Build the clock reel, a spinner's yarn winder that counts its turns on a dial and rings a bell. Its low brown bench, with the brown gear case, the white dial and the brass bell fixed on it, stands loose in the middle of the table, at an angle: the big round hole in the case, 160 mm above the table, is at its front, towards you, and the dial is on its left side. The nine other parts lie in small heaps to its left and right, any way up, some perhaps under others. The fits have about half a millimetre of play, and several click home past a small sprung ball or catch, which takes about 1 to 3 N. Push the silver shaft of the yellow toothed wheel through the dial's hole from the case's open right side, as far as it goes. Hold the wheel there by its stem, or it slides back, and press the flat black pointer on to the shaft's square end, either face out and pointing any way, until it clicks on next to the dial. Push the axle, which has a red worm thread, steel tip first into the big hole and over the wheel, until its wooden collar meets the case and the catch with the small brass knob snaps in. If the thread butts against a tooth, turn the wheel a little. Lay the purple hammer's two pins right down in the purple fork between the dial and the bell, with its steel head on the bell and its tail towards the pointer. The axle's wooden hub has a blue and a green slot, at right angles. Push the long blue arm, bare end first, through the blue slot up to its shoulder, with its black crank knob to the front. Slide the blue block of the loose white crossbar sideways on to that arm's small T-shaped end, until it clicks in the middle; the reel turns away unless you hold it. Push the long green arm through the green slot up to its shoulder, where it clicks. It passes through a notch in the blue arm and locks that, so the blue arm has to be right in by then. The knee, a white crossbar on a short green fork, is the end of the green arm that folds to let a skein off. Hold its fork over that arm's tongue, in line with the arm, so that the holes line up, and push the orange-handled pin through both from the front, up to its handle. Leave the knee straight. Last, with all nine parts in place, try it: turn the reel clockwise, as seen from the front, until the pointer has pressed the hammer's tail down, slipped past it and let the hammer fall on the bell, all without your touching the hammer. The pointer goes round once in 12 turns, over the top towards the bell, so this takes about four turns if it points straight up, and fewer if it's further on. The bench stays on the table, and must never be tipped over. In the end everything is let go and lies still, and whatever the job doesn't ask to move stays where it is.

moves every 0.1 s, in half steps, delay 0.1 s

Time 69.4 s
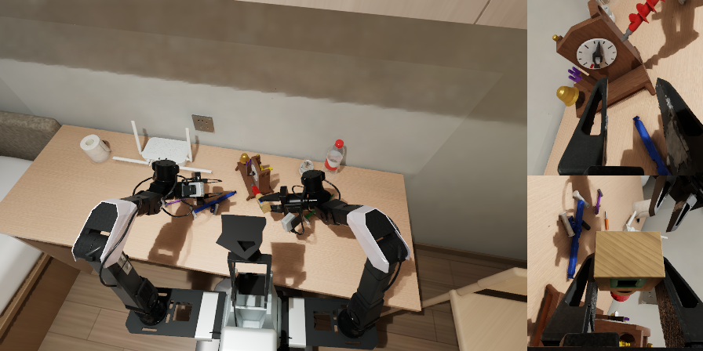C557 R502708349405531511471405512038 L464703365590533528507553415035

R559538515559496469490
R533524531541496478490
R518512535523498487490
R500504538512498493490
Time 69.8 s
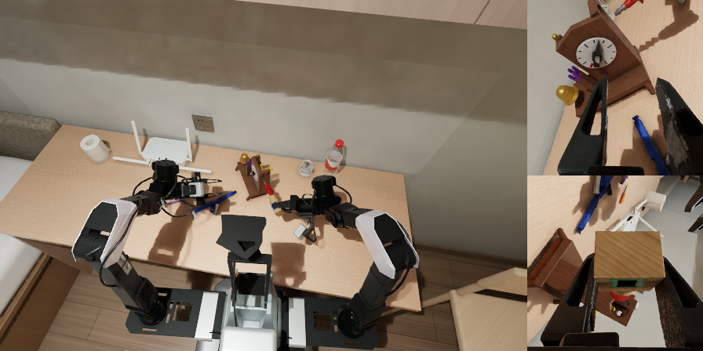C557 R510714353411541519456412482038 L464703365590533528507553415035

R494502536
R491500528
R495498520
R498498510
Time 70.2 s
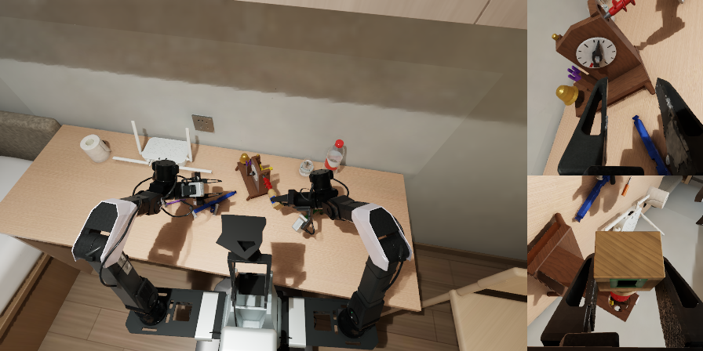C557 R508714357411542519455413481038 L464703365590533529507553415035

R500498506
R500498504
hold
R502496508500502500490
R503496514498504498490
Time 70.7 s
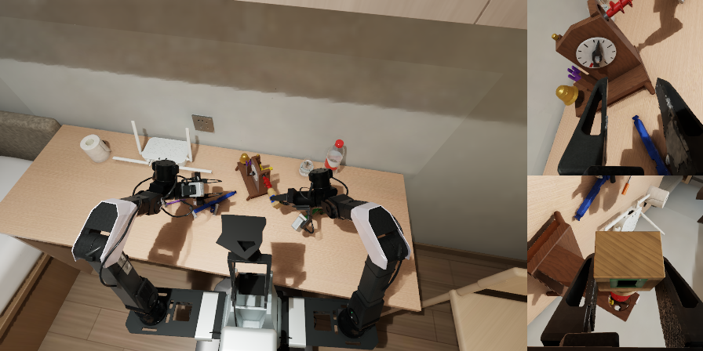C557 R508714358411542519455413481038 L464703365590533528507553415035

R503494518496504498490
R503492518496504498490
R503494512
R500496506
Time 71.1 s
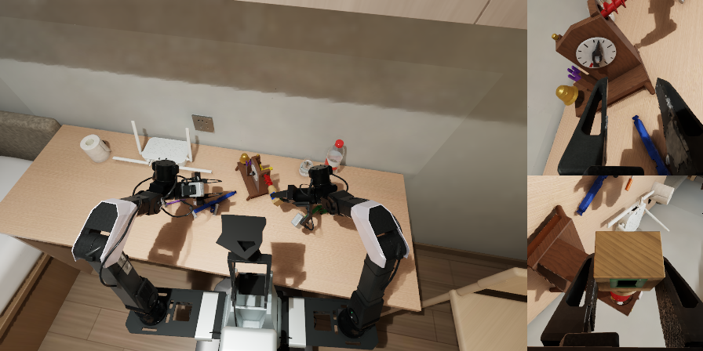C557 R509713361412544520453413484038 L464703365590533528507553415035

hold
hold
R498496504500498500490
R496496508
R495496512
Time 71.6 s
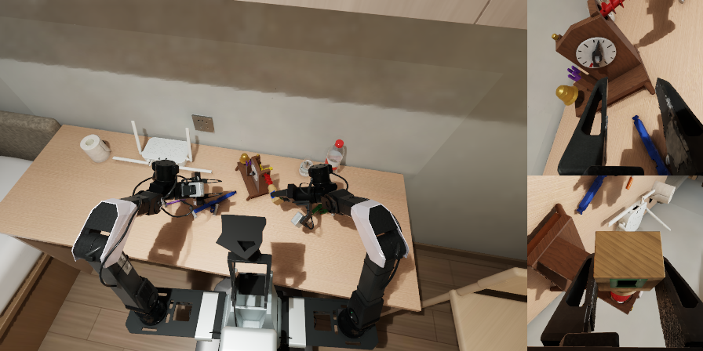C557 R508713362413544520453413485038 L464703365590533528507553415035

R497498512
R495500512
R495500514
R495500512
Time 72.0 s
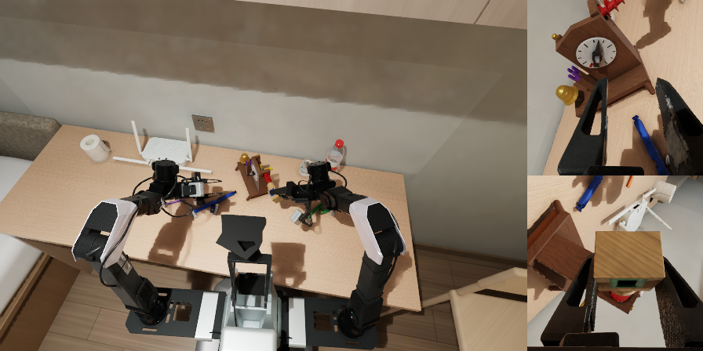C557 R508713364412544519453413485038 L464703365590533528507553415035

R495498514
R495498514502498502490
R495498514
R495500514
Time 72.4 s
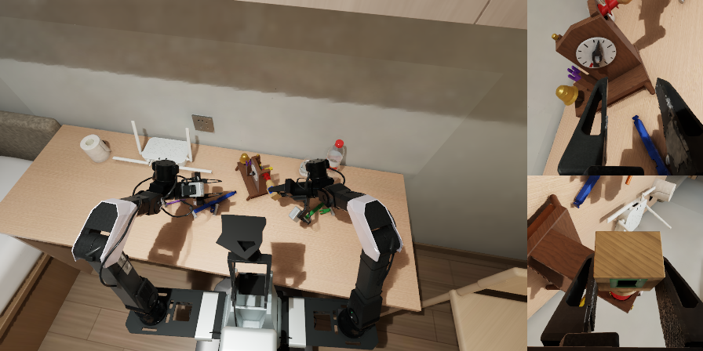C557 R507713367412544520453413484038 L464703365590533528507553415035

R495498514
R495498512
R495498512
R495498514
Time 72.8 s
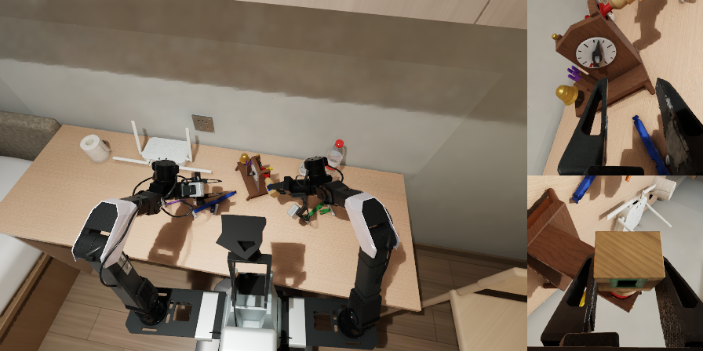C557 R506713369412544520453413484038 L464703365590533528507553415035

R495498514
R495498514
R495496514
R495498512
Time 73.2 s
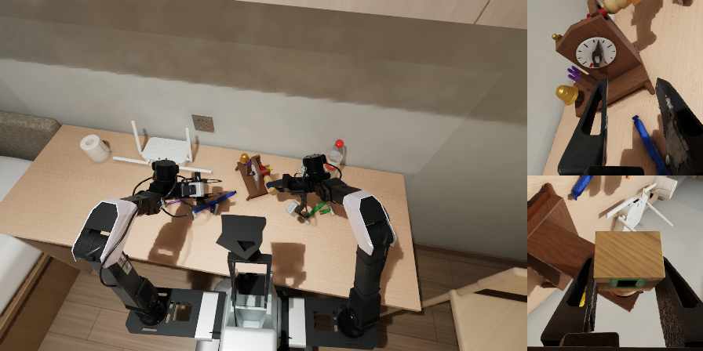C557 R505713371412544519453413484038 L464703365590533528507553415035

R493498512
R488498511
R488498511500500498490
R490498510
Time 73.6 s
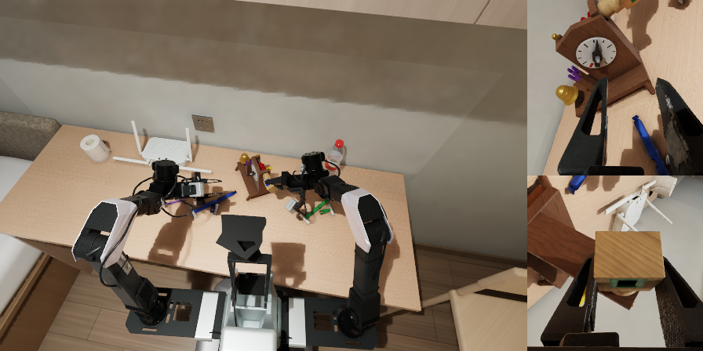C557 R504713374412544520453413484038 L464703365590533528507553415035

R489498513
R489498515
R489498521
R500500500500500500490
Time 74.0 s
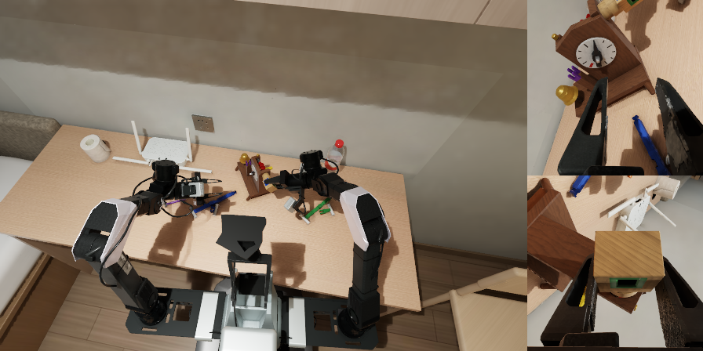C557 R503713374413545518452413486038 L464703365590533528507553415035

R500500500
hold
hold
hold
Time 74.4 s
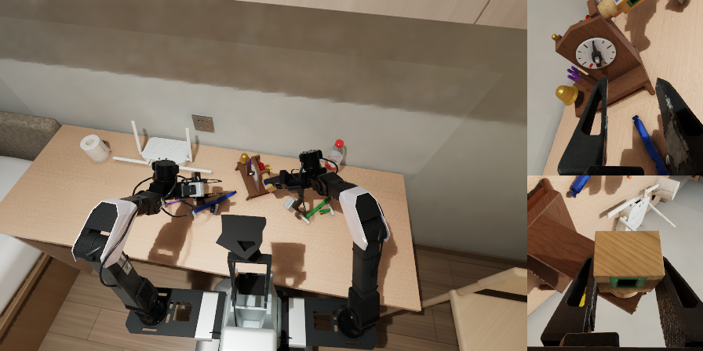C557 R503714374412545518452413485038 L464703365590533528507553415035

R496500498500498500490
R492502494502496502490
R490500500
R488496507
R490498506
R488500511
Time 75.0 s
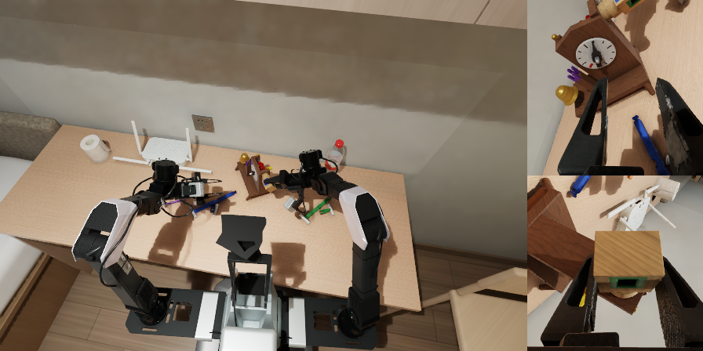C557 R503714374413545517452413485038 L464703365590533528507553415035

R487498517
R487498515
R500500500500500500490
R500500500
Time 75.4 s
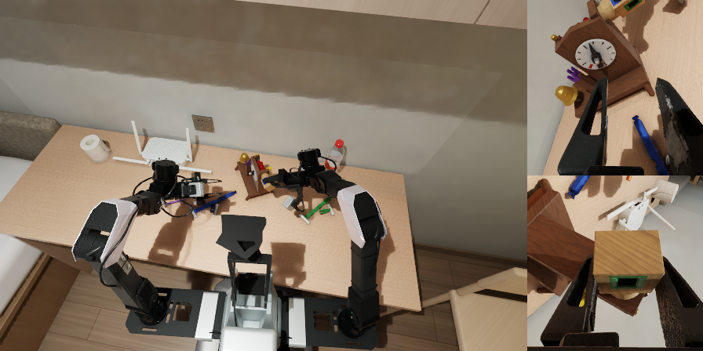C557 R502714375412545516453413485038 L464703365590533528507553415035

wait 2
R502502502500498500490
R504502502
R500500506
R496502510
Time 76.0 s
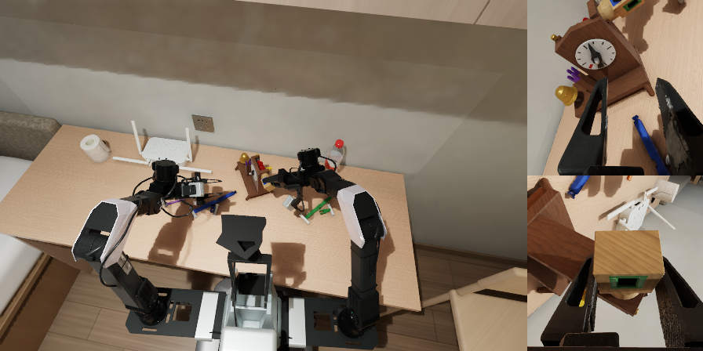C557 R502714376412546515452413485038 L464703365590533528507553415035

R496502510
R495502514
R493500516
R495500512498500500490
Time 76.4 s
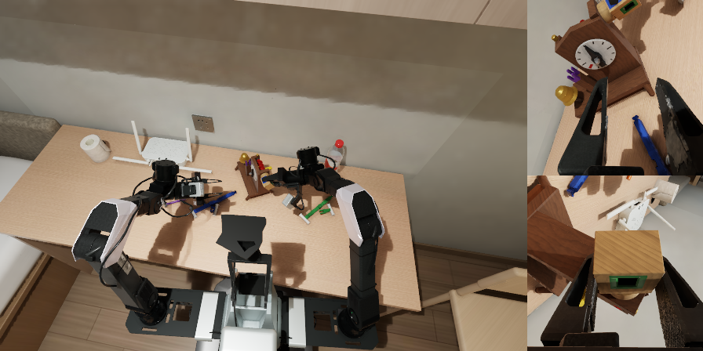C557 R501714377412545515453413485038 L464703365590533528507553415035

R497502512
R496502510
R496502510
R496502510
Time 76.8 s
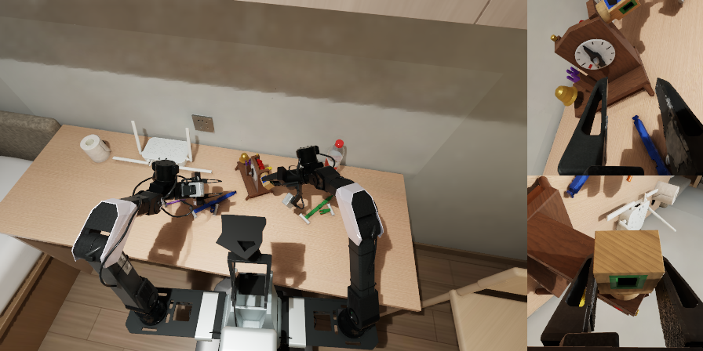C557 R501714377412546514453413486038 L464703365590533528507553415035

R498502510
R498502510
R496502510
R496502510
R498502506500500500514 L500500500500500500532
R500500500500500500513 L500500500500500500532
R500498502502500500510 L500500500500500500519
hold
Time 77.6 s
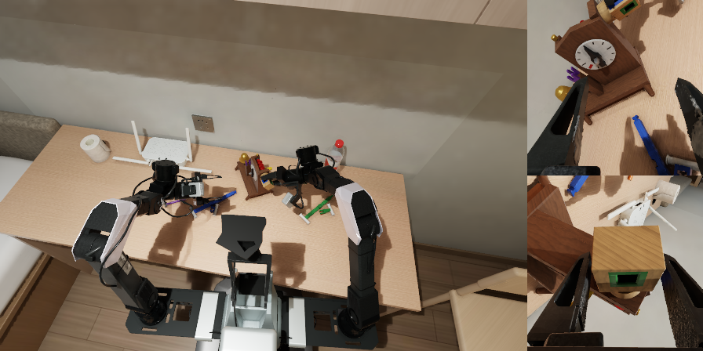C557 R501714378412546514452413486049 L464703365590533528507553415066

R504496496 L493510512496494504500
R510494496 L485520523490490510500
R522486495 L462544546481480521500
R532480495 L445566565475472531500
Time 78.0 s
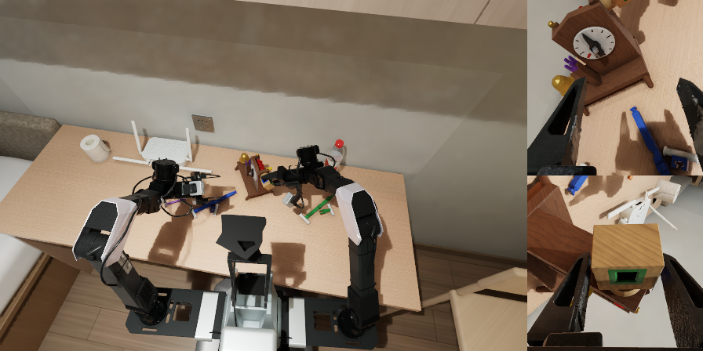C557 R503714378413547515452414486049 L460707368585542532510548413066

R536476492 L423584568468466540500
R536474492 L411594562462464544500
R528480495 L396592547460466546500
R520484497 L389590533458470546500
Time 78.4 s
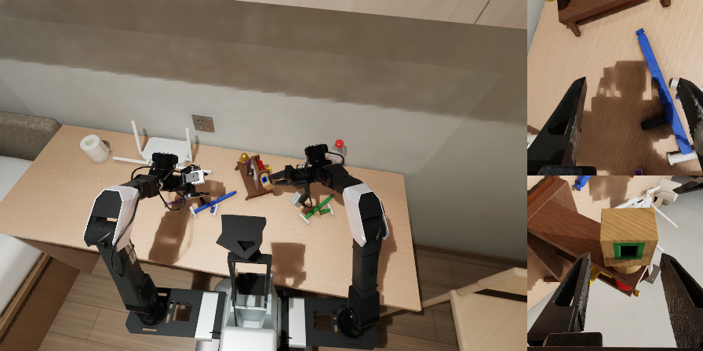C557 R509710377413547515451414486049 L443723379558572537519532407066

R510490498 L378584514454472548500
R504494498 L374578500452476550500
R500496498 L381562485454480546500
R500496496 L391550477456484540500
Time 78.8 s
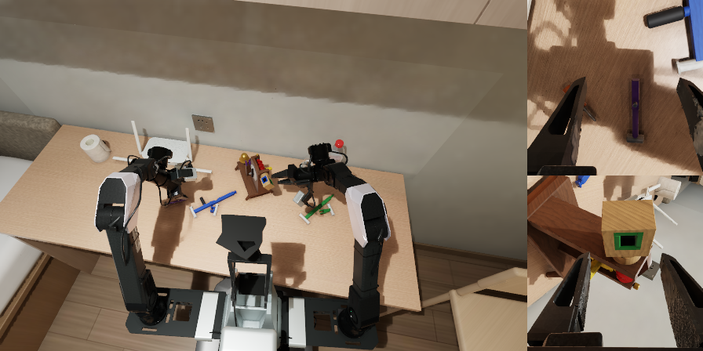C557 R510710377413547515451414487049 L419736379523596518528511405066

R500496496 L421534478467490528500
R500496496 L447524484479494517500
R500496498 L474514491488498509500
L490506498
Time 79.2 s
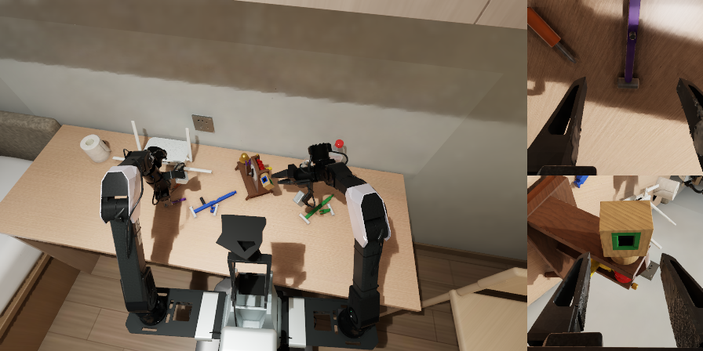C557 R510709376413546515452414486049 L408740375509600503531500405066

hold
hold
hold
L504516502500502502465
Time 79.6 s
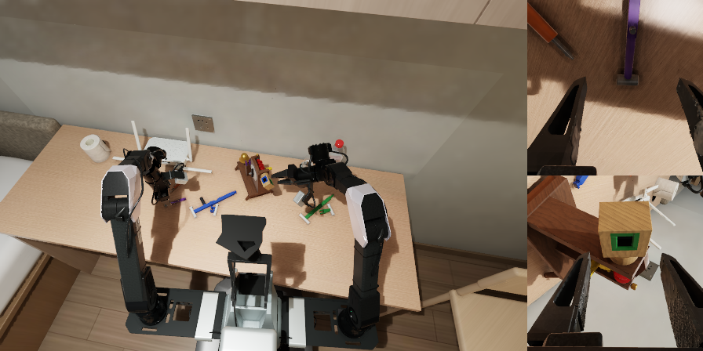C557 R510709376413546514452413486049 L407740375508600502532499405066

L510530502500504502465
L512540499500506502479
L508540498498506502500
L506536498
